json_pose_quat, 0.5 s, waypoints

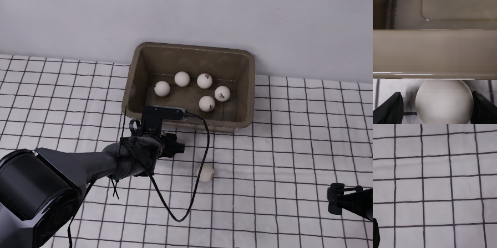R 274 -293 144, 49 1 -87, 1 -100 0, 100. L 413 123 19, 58 2 -82, 0 -100 -2, 51. Camera 2 8 815, 50 5 -86, 11 -99 0
{"right": {"position": [0.274, -0.293, 0.144], "rotation": [0.004, -0.968, -0.005, -0.251], "gripper": 0.100}, "left": {"position": [0.413, 0.123, 0.019], "rotation": [0.012, -0.953, 0.002, -0.303], "gripper": 0.051}}

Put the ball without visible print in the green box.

{"right": {"position": [0.273, -0.293, 0.144], "rotation": [0.003, -0.968, -0.005, -0.251]}, "left": {"position": [0.417, 0.118, 0.024], "rotation": [0.007, -0.951, 0.004, -0.309], "gripper": 0.034}}
